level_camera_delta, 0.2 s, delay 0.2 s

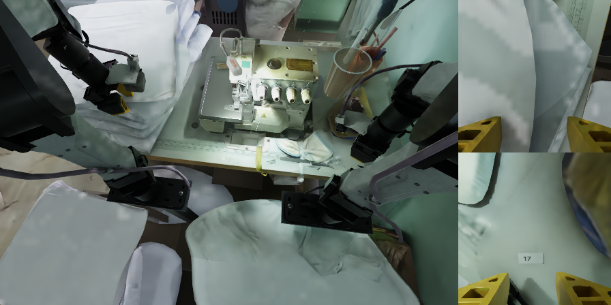R 342 546 248, 1 100 -3, 63 2 77, 33. L -288 446 355, 25 97 -1, 2 -1 -100, 46. Camera 581, -4 91 41, 100 4 0

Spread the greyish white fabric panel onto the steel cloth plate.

R500513497500500500499 L502505500501500499491
